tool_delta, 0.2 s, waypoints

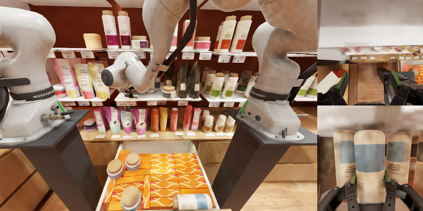R -116 200 770, 27 26 93, -96 5 27, 57. L -700 -105 547, 0 87 49, 100 -2 4, 91. Camera 851, 1 46 89, 100 -1 0

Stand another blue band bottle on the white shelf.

R493517499493498503460 L500500500500500500501
